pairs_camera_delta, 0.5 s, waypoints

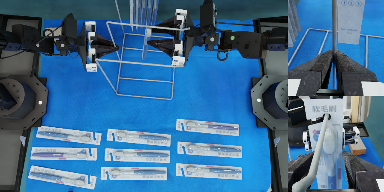R 21 -165 590, -100 -8 3, 8 -96 25, 32. L -92 -157 688, 98 -3 20, 7 97 -21, 2. Camera 768, 1 -24 -97

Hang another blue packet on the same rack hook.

R: position x=+86 y=+23 z=-19 rotation rx=+1.9 ry=+5.6 rz=+1.2 grip=+1 | L: position x=+0 y=+0 z=+0 grip=-2
